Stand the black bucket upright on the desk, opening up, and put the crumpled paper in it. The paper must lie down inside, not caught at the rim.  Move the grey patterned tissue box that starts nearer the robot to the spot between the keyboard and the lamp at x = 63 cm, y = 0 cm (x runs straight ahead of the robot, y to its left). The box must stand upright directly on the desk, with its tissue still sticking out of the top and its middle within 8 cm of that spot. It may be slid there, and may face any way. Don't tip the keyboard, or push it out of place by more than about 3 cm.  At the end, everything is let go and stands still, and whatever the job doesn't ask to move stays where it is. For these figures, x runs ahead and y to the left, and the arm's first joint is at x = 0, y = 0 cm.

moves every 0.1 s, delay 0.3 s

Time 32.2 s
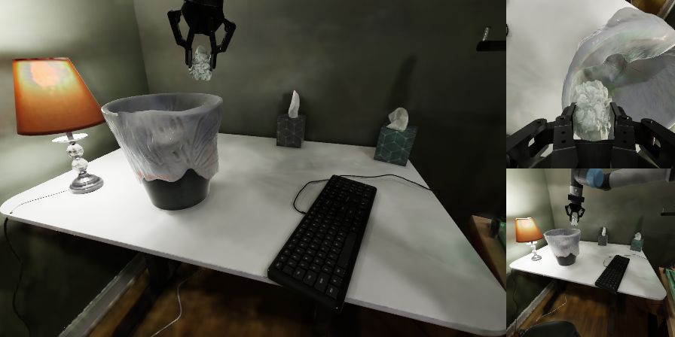C528 R470511394482596519403485482037

hold
R497506502499501499490
R486526507496503496490
R472555513492506493490
R459590517487510488490
R449624518484513484490
R459606514487511487490
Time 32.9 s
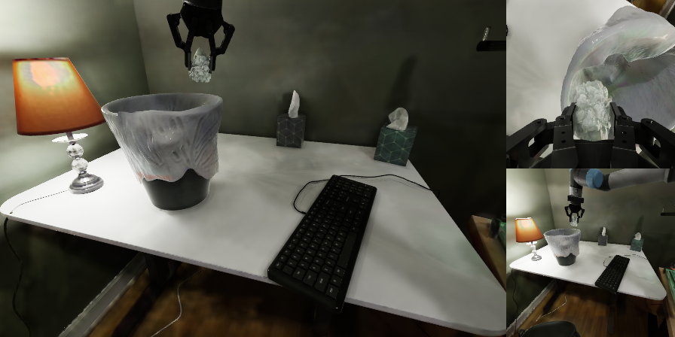C528 R469514395484597517402486484037

R459624510486512485490
R464636504486512483490
R473610501489510486490
R477616496489510485490
